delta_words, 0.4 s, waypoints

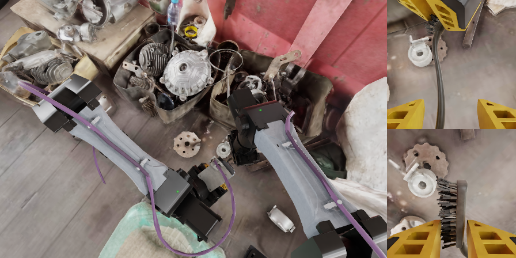R 132 617 175, 1 100 -2, 17 -2 -99, 17. L 60 619 107, 57 71 43, 61 -1 -79, 43. Camera 772, 0 92 39, 100 0 0

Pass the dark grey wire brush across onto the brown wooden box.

R right 0 tipaway 0 close 17 L left 3 down 8 away 7 tipaway 1 tipleft 2 close 43
